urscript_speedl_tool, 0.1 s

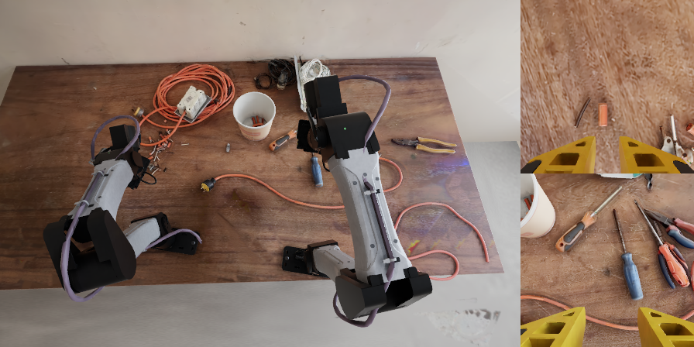R 136 572 305, 8 89 45, 99 -1 -15, 33. L -405 771 283, -45 88 16, 33 -1 94, 14. Camera 826, 0 94 35, 100 0 0

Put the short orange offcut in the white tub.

speedl(in_tool([0.000, 0.000, 0.000, 0.00, 0.00, 0.00]), a=5) # right
rq_move(162) # right
speedl(in_tool([0.011, 0.000, 0.078, -0.02, -0.01, -0.01]), a=5) # left
rq_move(215) # left
